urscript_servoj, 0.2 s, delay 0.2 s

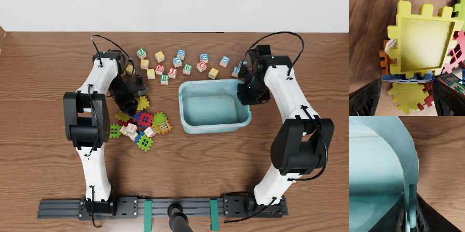R joints 1 112 91 -71 -1 -3, 363 -245 104, -2 1 -100, 6 -100 -1, 13. L joints -4 131 102 -77 10 55, 369 200 34, -28 -17 -95, -79 -53 32, 69. Camera 20 37 893, 35 -2 -94, -1 -100 2
servoj([0.0230, 1.9552, 1.5909, -1.2307, -0.0207, -0.0558]) # right
rq_move(222) # right
servoj([-0.0756, 2.2862, 1.7860, -1.3470, 0.1820, 0.9531]) # left
rq_move(80) # left

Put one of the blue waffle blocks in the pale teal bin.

servoj([0.0230, 1.9552, 1.5900, -1.2302, -0.0220, -0.0558]) # right
rq_move(240) # right
servoj([-0.0886, 2.2711, 1.7680, -1.3346, 0.1806, 0.9447]) # left
rq_move(81) # left
